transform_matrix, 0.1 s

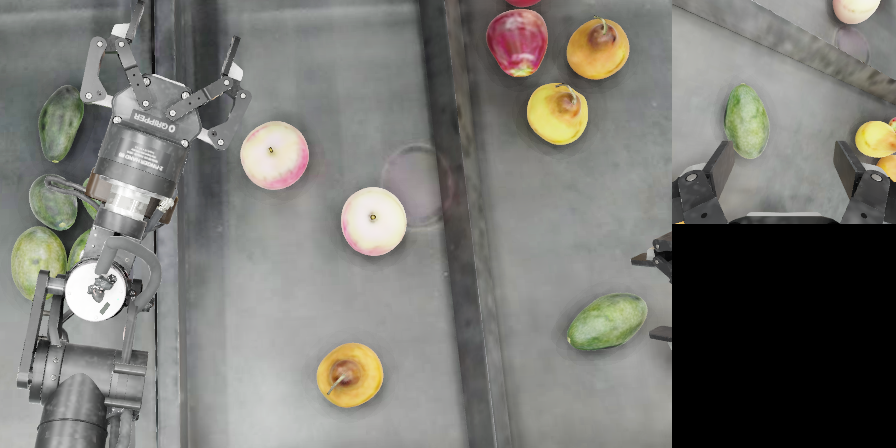R 366 -276 140, 28 46 -84, 85 29 44, 82. L 566 201 395, 92 -31 24, 25 93 27, 87. Camera 110 63 1274, 28 0 -96, 1 -100 0
right matrix: -0.445 0.850 0.282 0.366 0.840 0.288 0.459 -0.276 0.309 0.441 -0.842 0.140; gripper: 0.082
left matrix: 0.306 0.247 0.920 0.566 0.186 0.932 -0.312 0.201 -0.934 0.266 0.239 0.395; gripper: 0.087

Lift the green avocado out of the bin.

right matrix: -0.477 0.850 0.224 0.351 0.839 0.364 0.404 -0.281 0.261 0.381 -0.887 0.122
